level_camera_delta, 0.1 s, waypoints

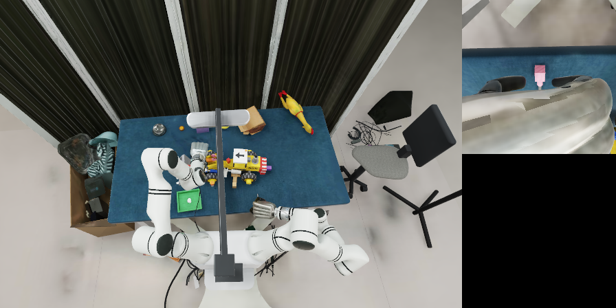R 139 1314 380, -2 92 39, -100 0 -6, 35, tips -7 88 126, -20 119 149, -18 82 83, -33 77 73, -53 77 67. L -134 1214 588, 19 98 -5, -7 6 100, 22, tips -5 94 134, 14 114 158, 19 77 104, 39 77 99, 54 76 80. Camera 1356, 0 89 45, 100 0 0

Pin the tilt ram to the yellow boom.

R500500500500500500499t500501499i500499500 L502504501500500500508t500500499i500499500r500500500
